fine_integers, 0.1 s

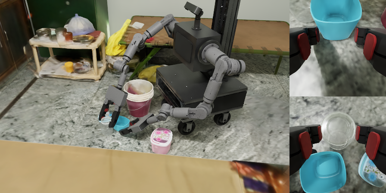R 672 -73 104, 47 23 -85, 44 -90 0, 106. L 521 -40 29, 39 -66 -64, -86 -51 0, 106. Camera 911 1474 1402, -28 -78 -56, -94 34 0
67178,-7342,10448,-28369,-6656,-8022,10584,52072,-3988,2913,21892,-12467,10259,10600

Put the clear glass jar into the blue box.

67443,-7282,10165,-28325,-6649,-8105,10531,52075,-3985,2916,21894,-12467,10256,10598
